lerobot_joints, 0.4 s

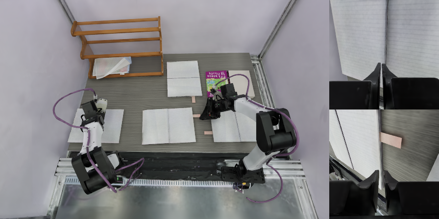R joints 14 97 54 -24 -36 22, 283 -117 57, 16 66 -74, 6 -75 -66, 8. L joints 27 63 31 -21 -7 32, 216 458 68, 49 38 -79, 5 -91 -41, 0. Camera -154 23 949, 47 7 -88, 6 -100 -5
{"right_j1.pos": 14.5, "right_j2.pos": 97.1, "right_j3.pos": 53.9, "right_j4.pos": -24.3, "right_j5.pos": -36.1, "right_j6.pos": 21.7, "right_grip.pos": 8, "left_j1.pos": 27.0, "left_j2.pos": 62.5, "left_j3.pos": 31.0, "left_j4.pos": -20.9, "left_j5.pos": -6.9, "left_j6.pos": 32.5, "left_grip.pos": 0}

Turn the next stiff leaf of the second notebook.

{"right_j1.pos": 16.5, "right_j2.pos": 101.6, "right_j3.pos": 48.5, "right_j4.pos": -11.3, "right_j5.pos": -36.8, "right_j6.pos": 24.2, "right_grip.pos": 8, "left_j1.pos": 27.0, "left_j2.pos": 62.5, "left_j3.pos": 31.0, "left_j4.pos": -20.9, "left_j5.pos": -6.9, "left_j6.pos": 32.5, "left_grip.pos": 0}
